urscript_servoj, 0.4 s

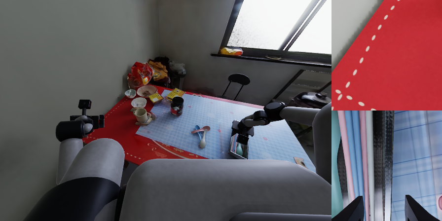R joints -39 77 -57 -95 -48 -40 -44, 389 -371 81, 0 -1 -100, 51 86 -1, 28. L joints 28 28 51 -147 21 74 -16, 410 468 200, 70 33 -63, 25 -94 -22, 89. Torso joints 650. Base. Camera 61 59 627, 71 1 -71, 1 -100 0
servoj([-0.6865, 1.3374, -1.0002, -1.6624, -0.8375, -0.6967, -0.7717]) # right
rq_move(175) # right
servoj([0.4957, 0.4914, 0.8822, -2.5584, 0.3645, 1.2840, -0.2753]) # left
rq_move(2) # left
set_torso([0.650])
set_base([0.000, 0.000, 0.0000])

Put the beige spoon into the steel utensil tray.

servoj([-0.7218, 1.1668, -1.0328, -1.7680, -0.7919, -0.5781, -0.9706]) # right
set_base([0.000, 0.000, -0.0005])
